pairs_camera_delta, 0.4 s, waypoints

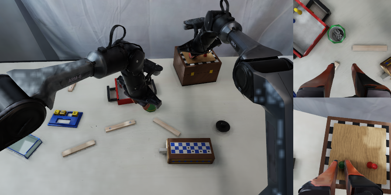R 187 -173 782, -9 24 97, 97 -20 14, 8. L -16 16 642, 13 52 84, 76 49 -42, 31. Camera 592, -3 -68 -73

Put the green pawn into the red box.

R: position x=-15 y=-16 z=-27 rotation rx=+0.1 ry=+0.1 rz=+0.1 grip=-8 | L: position x=-12 y=+32 z=-18 rotation rx=-1.1 ry=+9.1 rz=+11.6 grip=+1
